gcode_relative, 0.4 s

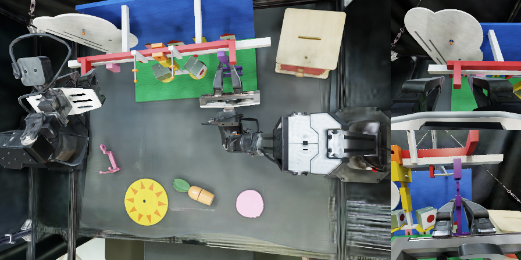R 200 -125 203, 91 4 42, 4 -100 0, 13. L 155 180 321, 77 5 -64, 6 -100 0, 37. Camera 1 -209 875, 5 23 -97, 1 -97 -23

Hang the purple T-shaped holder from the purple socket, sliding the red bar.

T1 G91 G1 X2.7 Y-0.6 Z19.6 A0.2 B0.4 C0.6 S0.0
T2 G91 G1 X0.0 Y0.0 Z0.0 A0.0 B0.0 C0.0 S35.8
